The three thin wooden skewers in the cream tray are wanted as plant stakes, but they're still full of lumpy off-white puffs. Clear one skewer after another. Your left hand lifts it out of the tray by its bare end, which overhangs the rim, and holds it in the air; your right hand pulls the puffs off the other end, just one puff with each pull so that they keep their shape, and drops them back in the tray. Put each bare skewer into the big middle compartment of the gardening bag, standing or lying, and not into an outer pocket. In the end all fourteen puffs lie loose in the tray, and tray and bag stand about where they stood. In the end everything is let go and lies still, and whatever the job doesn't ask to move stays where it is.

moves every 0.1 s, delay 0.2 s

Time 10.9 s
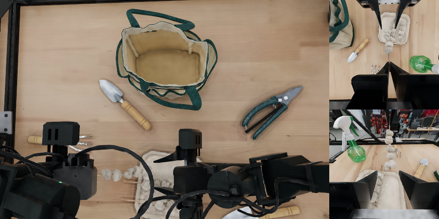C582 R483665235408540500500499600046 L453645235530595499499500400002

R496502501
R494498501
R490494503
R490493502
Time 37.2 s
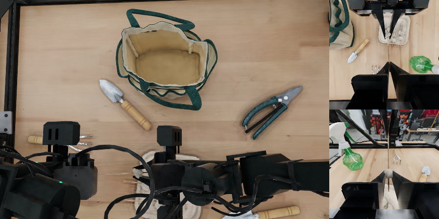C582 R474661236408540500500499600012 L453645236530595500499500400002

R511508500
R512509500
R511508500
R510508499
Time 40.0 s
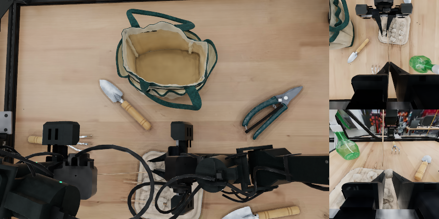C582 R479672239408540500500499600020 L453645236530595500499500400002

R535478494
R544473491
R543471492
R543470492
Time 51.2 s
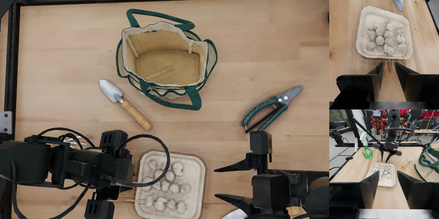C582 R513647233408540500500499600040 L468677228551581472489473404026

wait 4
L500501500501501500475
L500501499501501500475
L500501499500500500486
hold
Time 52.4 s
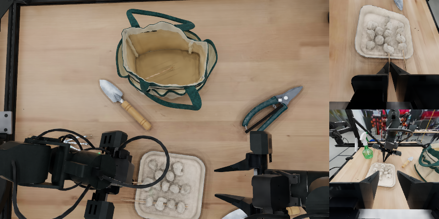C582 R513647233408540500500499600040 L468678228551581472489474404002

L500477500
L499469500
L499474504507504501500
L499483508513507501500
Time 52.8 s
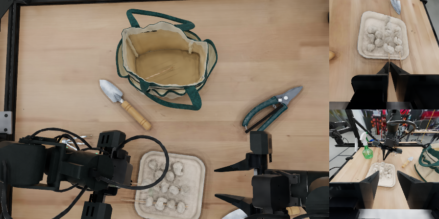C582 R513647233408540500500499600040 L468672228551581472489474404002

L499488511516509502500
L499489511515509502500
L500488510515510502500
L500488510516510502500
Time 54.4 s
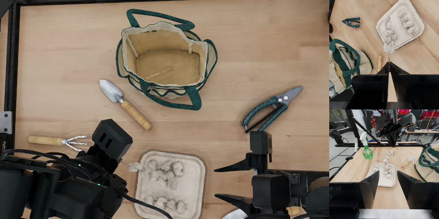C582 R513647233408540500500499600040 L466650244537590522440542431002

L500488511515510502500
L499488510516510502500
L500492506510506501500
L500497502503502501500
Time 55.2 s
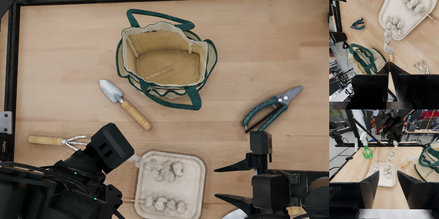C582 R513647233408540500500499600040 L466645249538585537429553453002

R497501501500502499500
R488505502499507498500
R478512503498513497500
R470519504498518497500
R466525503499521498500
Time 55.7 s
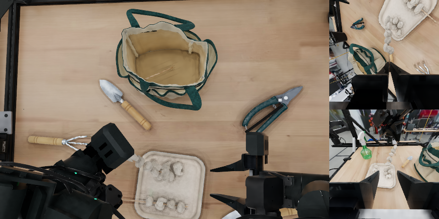C582 R510649233409541505505500600040 L466645249538585537429553453002

R467529501500522500500
R471531500500521501500
R477531499501519502500
R484525498501515502500
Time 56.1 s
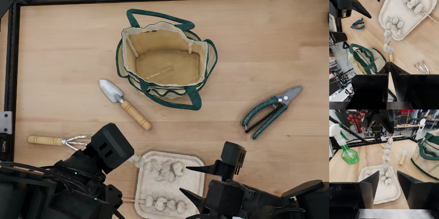C582 R497659233415543530533500594040 L466645249538585537429553453002

R491518499501509501500
R497507499500503501500
R500503500
hold
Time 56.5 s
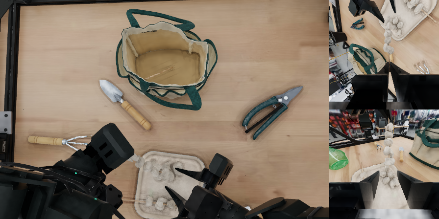C582 R492668233420541545549500587040 L466645249538585537429553453002

hold
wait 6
R495492505501501499500
R489486510
R488485509
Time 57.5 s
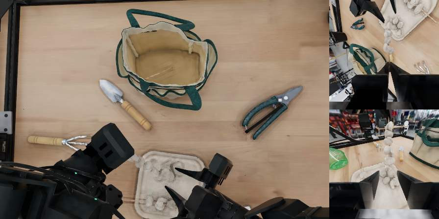C582 R491668233421540545549500587040 L466645249538585537429553453002

R492491505
R496496502
hold
hold
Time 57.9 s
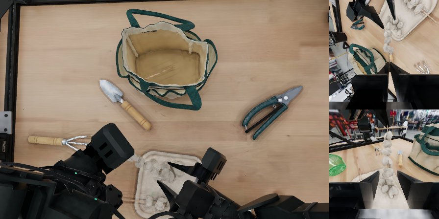C582 R488664236421541546550499587040 L466645249538585537429553453002

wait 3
R500500499500499501494
R500501498500499501494
R500500498500499501488
R500500499500500500488
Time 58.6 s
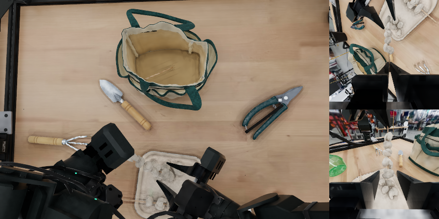C582 R488664236420540545549499587035 L466645249538585537429553453002

R501501500500500500488
R500500500500500500488
R501502500500500500488
R502502499499500500489
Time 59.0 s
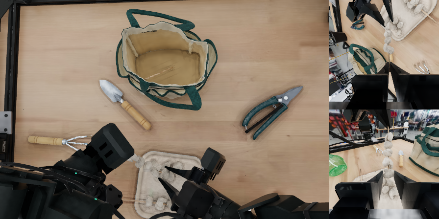C582 R488664236420540545549499587021 L466645249538585537429553453002

R506505496500500500490
R509508494500500500494
R510510494500500500494
R509508495500500500494
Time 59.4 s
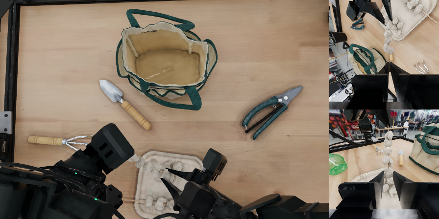C582 R489665235420540545549499587018 L466645249538585537429553453002

R509508494500500499504
R507506495
R506505495
R505504495
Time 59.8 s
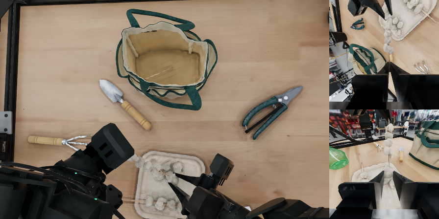C582 R492668232420540545549499587018 L466645249538585537429552453002

R505504495
R505503496
R504503497
R504503497
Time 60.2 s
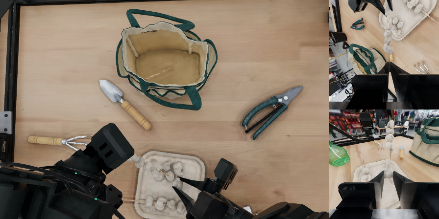C582 R495669230420540545549499587018 L466645249538585537429552453002

R503503497
R503503498
R503502498
R504503498
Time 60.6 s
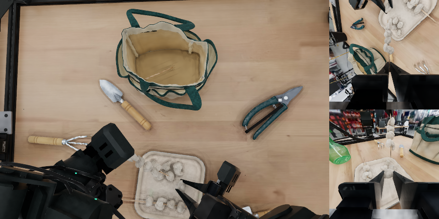C582 R496670229420540545549499587018 L466645249538585537429552453002

R503503498
R503503498
R503502497
R504503497
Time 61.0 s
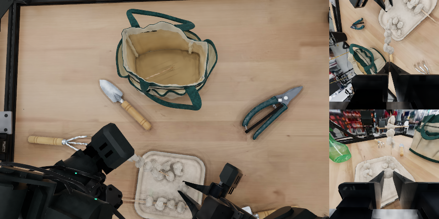C582 R497671228420540545549499587018 L466645249538585537429552453002

R503503498
R503503499
R502502499
hold
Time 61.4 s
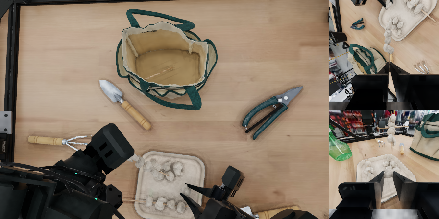C582 R498672226420540545549499587018 L466645249538585537429552453002

hold
hold
hold
R500499501500500500523
R500497501500501500523
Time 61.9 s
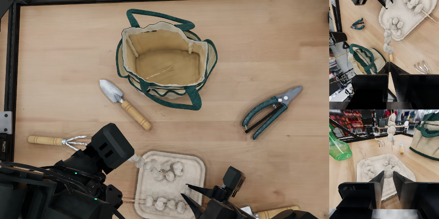C582 R499672226420540545549499587018 L466645249538585537429552453002

R496495503500500500517
R492492506
R490491509
R489491508
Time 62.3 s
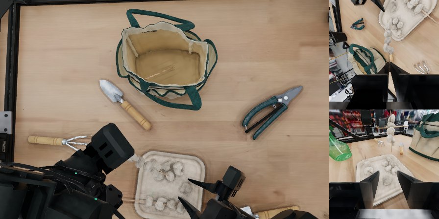C582 R498671227421540546550499587040 L466645249538585537429552453002

R489491508
R490491507
R490491508
R493495505
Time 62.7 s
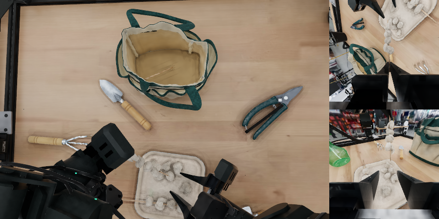C582 R494668230421540545549500587040 L466645249538585537429552453002

R483487513
R471478523
R476480520
R488489508
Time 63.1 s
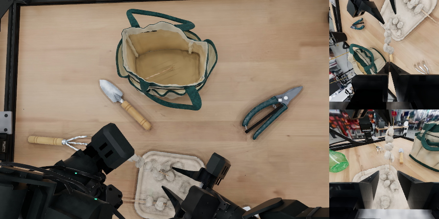C582 R488664235421540545549500587040 L466645249538585537429552453002

R497497500
R498498500
hold
hold
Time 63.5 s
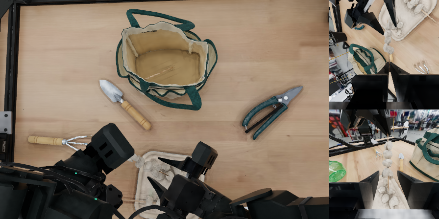C582 R483661239420540545549500587040 L466645249538585537429552453002

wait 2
R499499499501501500494
R499499497501501500494
R500499498500500500488
R500500499500500500488
R500500500500500500488
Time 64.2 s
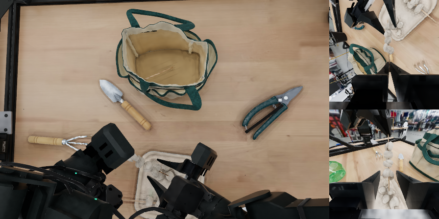C582 R483660238421540546550499587034 L466645249538585537429552453002

R500499500500500500488
R501501500500500500488
R502501499500500500489
R506504496500500500491
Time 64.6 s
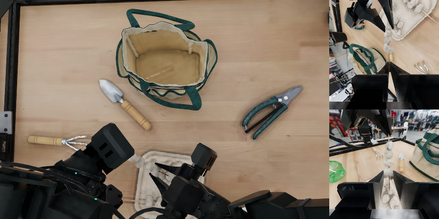C582 R483661238421540546550499587017 L466645249538585537429552453002

R509508494500500500494
R511509493500500500494
R511509493500500500504
R511510494
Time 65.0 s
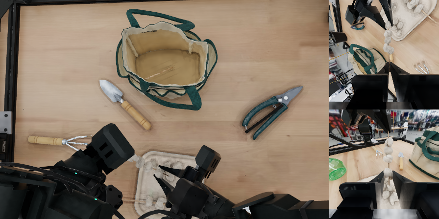C582 R486663236421540546550499587016 L466645249538585537429553453002

R511510493
R510508493
R509508494
R505505496
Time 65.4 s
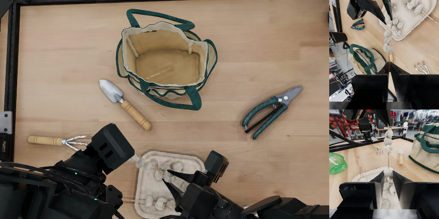C582 R490666234421540546550499587016 L466645249538585537429552453002

R505504501
R507504503
R508505504
R506504503
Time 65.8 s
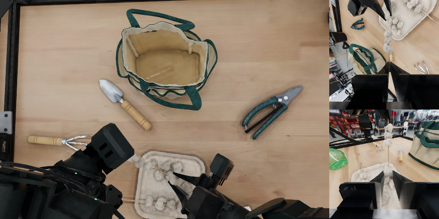C582 R493668233421540546550499587016 L466645249538585537429552453002

R506504503
R505503502
R505503503
R504502502
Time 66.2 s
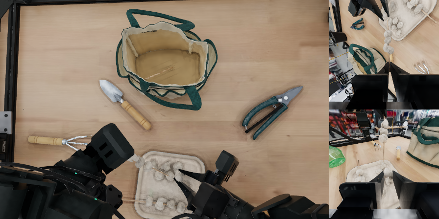C582 R496670235421540546550499587016 L466645249538585537429552453002

R504502502
R504502502
R503502501
R503502502
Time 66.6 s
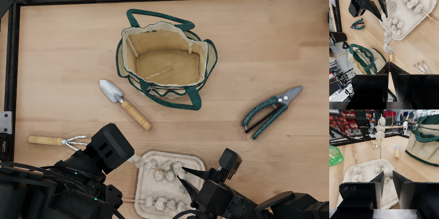C582 R497671236421540546550499587016 L466645249538585537429552453002

R504502502
R504502502
R503501502
R503501501
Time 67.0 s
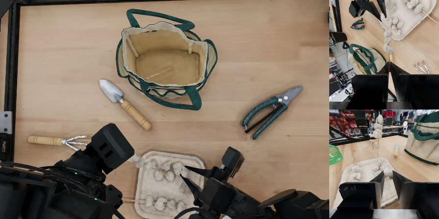C582 R499672236421540546550499587016 L466645249538585537429552453002

R504502502
R503502502
R502501500
hold
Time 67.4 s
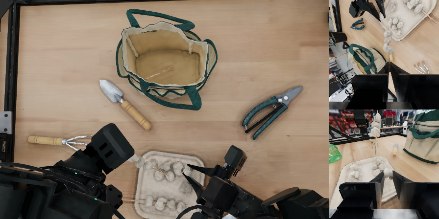C582 R500672237421540546550499587016 L466645249538585537429552453002

hold
hold
R500498500500500499525
R500497500500499499525
R482485496500499500517
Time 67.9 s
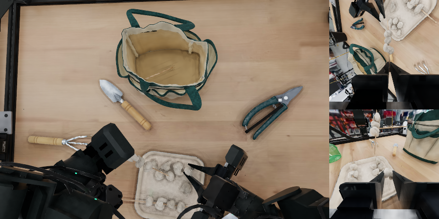C582 R500672237421540546550499587023 L466645249538585537429552453002

R464474492
R461471500
R470478508
R474482513
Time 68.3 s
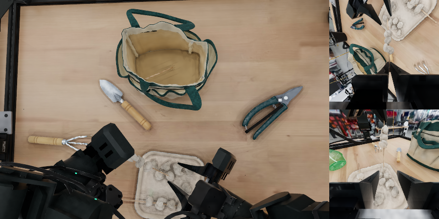C582 R491665236420540545549500587040 L466645249538585537429552453002

R473481513
R482487509
R490492505
R497498501
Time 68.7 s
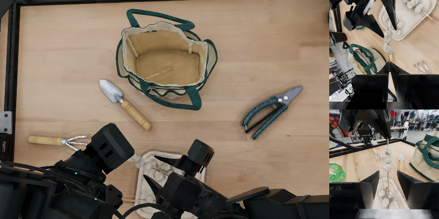C582 R481658240421540545549499587040 L466645249538585537429552453002

hold
hold
hold
R499501500500500500494
